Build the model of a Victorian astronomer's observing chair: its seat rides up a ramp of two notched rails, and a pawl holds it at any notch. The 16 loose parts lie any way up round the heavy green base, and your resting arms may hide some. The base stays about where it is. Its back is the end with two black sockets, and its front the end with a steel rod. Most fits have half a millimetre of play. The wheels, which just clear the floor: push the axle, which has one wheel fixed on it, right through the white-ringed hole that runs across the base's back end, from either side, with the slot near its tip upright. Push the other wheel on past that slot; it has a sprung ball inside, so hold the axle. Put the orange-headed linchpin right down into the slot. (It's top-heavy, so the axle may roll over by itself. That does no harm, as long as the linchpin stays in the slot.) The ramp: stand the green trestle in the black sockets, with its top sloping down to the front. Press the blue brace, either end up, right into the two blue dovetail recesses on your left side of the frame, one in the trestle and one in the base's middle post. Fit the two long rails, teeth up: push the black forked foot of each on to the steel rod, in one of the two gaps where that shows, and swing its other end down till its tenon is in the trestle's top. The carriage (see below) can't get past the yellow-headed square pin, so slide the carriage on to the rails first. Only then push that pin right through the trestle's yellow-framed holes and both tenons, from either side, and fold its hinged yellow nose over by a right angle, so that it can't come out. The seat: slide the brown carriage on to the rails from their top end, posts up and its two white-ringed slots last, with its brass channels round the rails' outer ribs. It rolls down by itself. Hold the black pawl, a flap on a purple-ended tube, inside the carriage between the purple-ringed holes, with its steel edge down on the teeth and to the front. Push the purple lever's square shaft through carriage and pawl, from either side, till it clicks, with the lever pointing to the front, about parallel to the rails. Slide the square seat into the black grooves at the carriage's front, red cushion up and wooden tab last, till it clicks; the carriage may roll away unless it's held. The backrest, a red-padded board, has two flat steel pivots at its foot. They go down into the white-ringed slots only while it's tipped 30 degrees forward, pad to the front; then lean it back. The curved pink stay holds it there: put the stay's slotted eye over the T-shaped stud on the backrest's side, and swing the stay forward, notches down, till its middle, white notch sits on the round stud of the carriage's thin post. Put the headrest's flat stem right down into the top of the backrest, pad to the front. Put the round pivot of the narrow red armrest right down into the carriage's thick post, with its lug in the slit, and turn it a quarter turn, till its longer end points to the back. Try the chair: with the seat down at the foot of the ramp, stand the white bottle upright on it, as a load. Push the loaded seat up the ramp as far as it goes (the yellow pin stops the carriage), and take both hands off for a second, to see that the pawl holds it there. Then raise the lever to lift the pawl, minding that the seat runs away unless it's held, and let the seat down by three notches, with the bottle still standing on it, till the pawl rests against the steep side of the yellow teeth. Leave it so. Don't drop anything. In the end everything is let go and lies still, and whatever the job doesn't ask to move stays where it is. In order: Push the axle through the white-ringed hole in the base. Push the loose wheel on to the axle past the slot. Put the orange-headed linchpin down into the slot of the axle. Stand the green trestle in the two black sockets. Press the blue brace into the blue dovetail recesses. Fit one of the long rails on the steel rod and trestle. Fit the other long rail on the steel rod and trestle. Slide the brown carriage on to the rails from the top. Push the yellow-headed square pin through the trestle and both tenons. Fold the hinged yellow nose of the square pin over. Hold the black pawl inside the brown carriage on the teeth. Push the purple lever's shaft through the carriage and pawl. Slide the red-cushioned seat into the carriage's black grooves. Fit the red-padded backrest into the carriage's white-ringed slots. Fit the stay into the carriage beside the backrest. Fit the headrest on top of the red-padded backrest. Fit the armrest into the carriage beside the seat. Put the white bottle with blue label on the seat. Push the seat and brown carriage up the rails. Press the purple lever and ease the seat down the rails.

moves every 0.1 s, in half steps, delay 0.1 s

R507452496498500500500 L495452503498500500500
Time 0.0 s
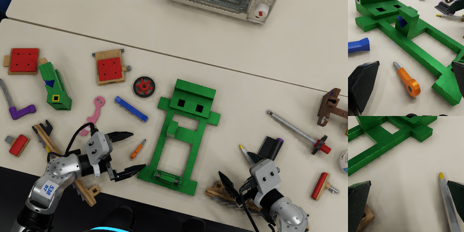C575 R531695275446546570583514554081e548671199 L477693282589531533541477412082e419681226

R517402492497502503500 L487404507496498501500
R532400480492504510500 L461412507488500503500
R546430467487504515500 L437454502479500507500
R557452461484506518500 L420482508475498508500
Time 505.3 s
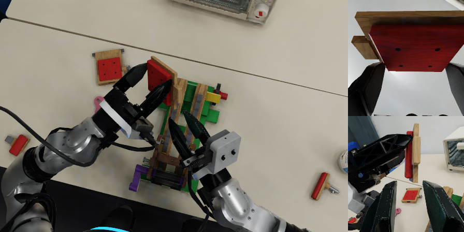C575 R498639288449500586581535547027e559640223 L492635306570491571441548565066e424664260

R504510501
R505510503
R505510503
R504510501
R504510501
R504510501
R505510503
R505510503
R505510503
R507510503
R505510503
R505510503
R505510503
R504508501
R504508501
R505508503
R505508503
R505510503
R499498496501496496500 L498498500
R492484492506488492500 L498494502
R487476489512484489500 L500492502
R485474487512482489500 L500490500
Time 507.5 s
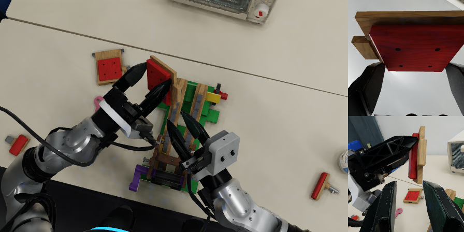C575 R496636286443498582578530555027e559638222 L492634306570490571441548565066e424664260

R482466484515478486500 L502492500
R477458481517474484500 L502496500
R474458475519470483508
R475462473518470482508
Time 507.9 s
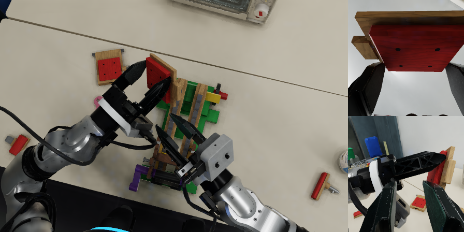C575 R491628282430493571569515570030e559634221 L491633306570490571441548565066e424663261

R481480471518470482505
R488494472518470480500e501500494
R495518477515472476500
R501534479516472472500
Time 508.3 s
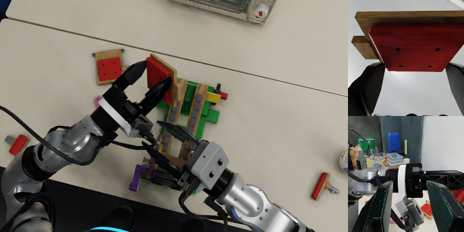C575 R487626276416495554554498584035e559633220 L492633306570490571441548565066e424663261

R510554481513474468500
R522570487509476467500
R531578491501482467500
R538580494497486468500
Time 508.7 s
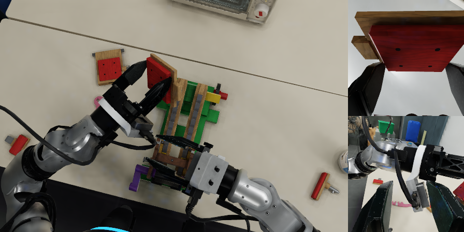C575 R489636271408509538536483592035e560633218 L492633306570490571441548565066e424663261

R536570494496490472500
R540568495490494476500
R546570494485496477500
R550576493482498475500
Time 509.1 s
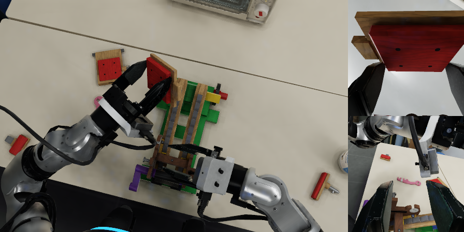C575 R495648269409526531527481594035e560633216 L492633306570490571441548565066e424663261

R534550496488500484500
R538548494485502487500
R546556487478504486500
R556568485474504483500
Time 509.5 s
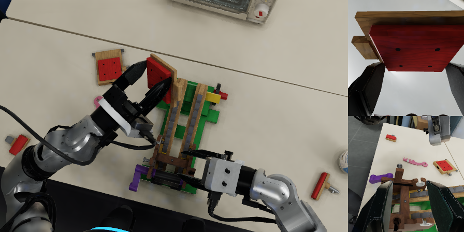C575 R501658268412538528524486596035e560633214 L492633306570490571441548565066e424663261

R555566481472504484500
R556564477470506486500
R539542483479508490500
R521520493489506496500
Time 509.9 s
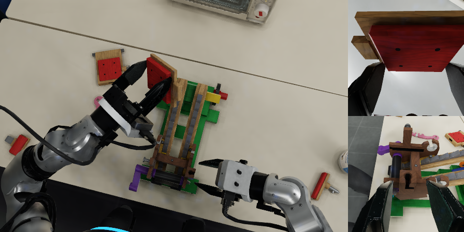C575 R510668264416549523525498597035e560632212 L492633306570490571441548565066e424663261

R508506498
R504504499
R504504499
R504504499
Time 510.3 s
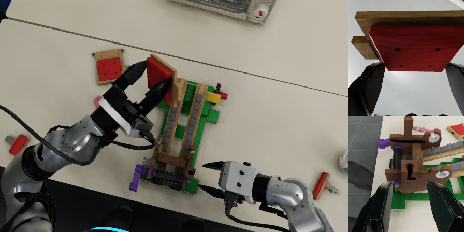C575 R510668264416550522525498597035e560631211 L492633306570490571441548565066e424663261

R504504499 L522502479504512507490
R504504499 L546506457506526517490
R504504501 L540506460505522515490
R504504501 L539512454504526518490
L543516447504530520490
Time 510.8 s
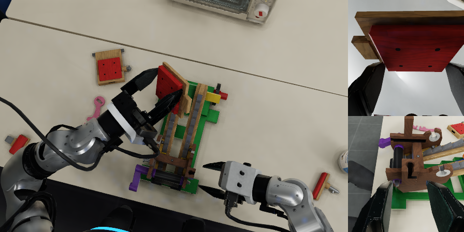C575 R510668264416550522525499597035e560631211 L498634300579495562445541573066e425660263

L549520434506536525490
L548526430504538528490
L539532430502538528490
L535536429502536528490
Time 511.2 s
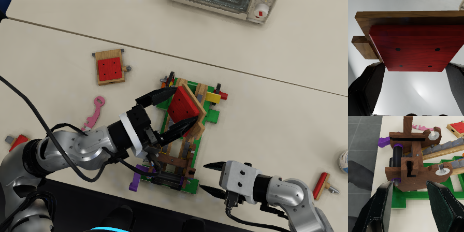C575 R511669264416550523526499597035e560631211 L506637289590506543457530585066e426656265

L527540428503536530490
L522540425503536530490
L514542425501536531490
L510544424499536531490
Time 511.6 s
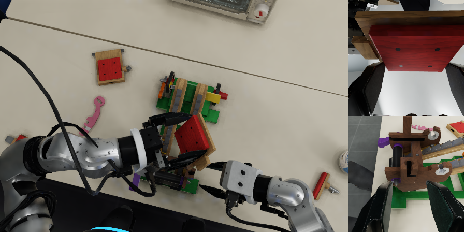C575 R511669264416550523526500597035e560631211 L510643276595522524472521594066e427652267

L502546426499534531490
L495548425499534531490
L488548427497534533490
L484548428497534533490
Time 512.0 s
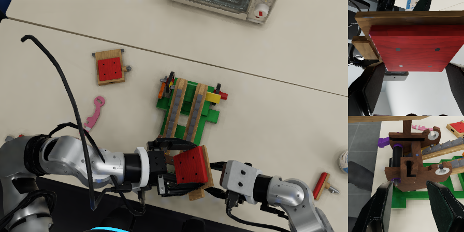C575 R511669264416550523526500596035e560631211 L509650263592539505488516598066e428648269

L477552433498532535490
L473554436498530535490
L471554445502528536490
L471554453504528536490
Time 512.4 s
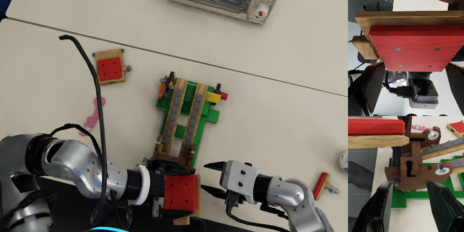C575 R511669264416550523526500596035e560631211 L505658252581557489504513599066e431644270

L472556467508526537490
L474556477510522537490
L483540489506514525490
L485534497505510521490
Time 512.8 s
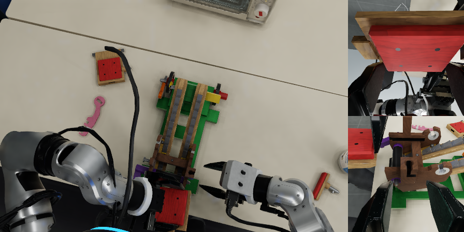C575 R511669264416550523526500596035e560631211 L501667248566573483516508598066e434640271

L486530501507508521490
L488530503511510520490
L490524502508506517490
L491520504507504513490
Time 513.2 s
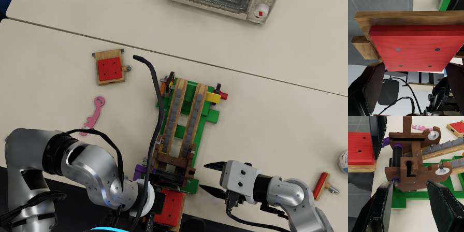C575 R511669264416550523526500596035e560631211 L498671247557581483522505597066e437639272

L491518506507504513490
L493518506507506513490
L494518508507504513490
L494516508507504511490
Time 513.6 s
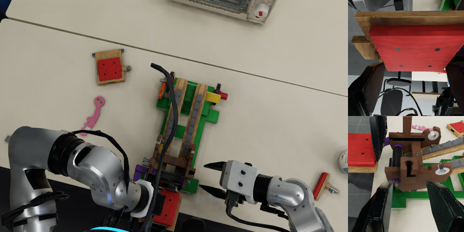C575 R511669264416550523526500596035e560631211 L497674248550585485525502597066e439638273

L495512505504502507490
L499506504e500492500
L501502504e498492498
hold
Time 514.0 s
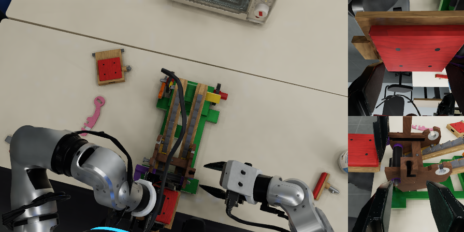C575 R511669264416550523526500596035e560631211 L496675249547587487526500597066e440637273

hold
hold
hold
R488504503500500500495
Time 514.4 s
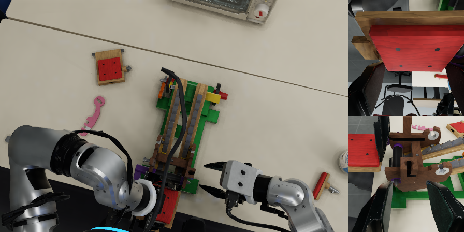C575 R511669264416550523526500596035e560632211 L496675249547587487526500597066e440636273

R480510504500500500495
R479514505
R480512504
R486508503
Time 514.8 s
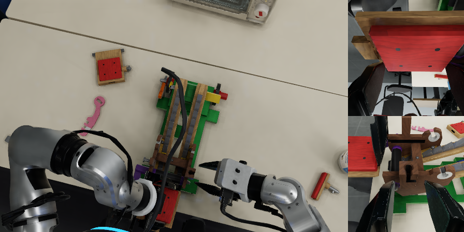C575 R508670265416549523527501596031e560634213 L496675249547587487526500597066e440636273

R488506503
R488508501
R486508501
R486508501
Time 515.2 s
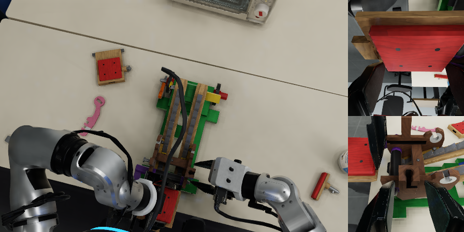C575 R506672266416549523527501596031e560635214 L496675249547587487526500597066e440636273

R490506502
R494502501
hold
hold
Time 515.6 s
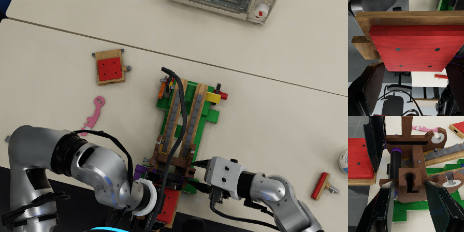C575 R504672266416549523527501596031e560636215 L496675249547587487526500597066e440636273

hold
hold
hold
hold
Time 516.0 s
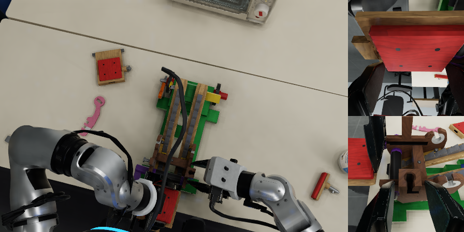C575 R504672266416550523527500596031e560636215 L496675249547587487526500597066e440636273

hold
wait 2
R500500500500500500469
R502500500500500500469
R502500500500502500481
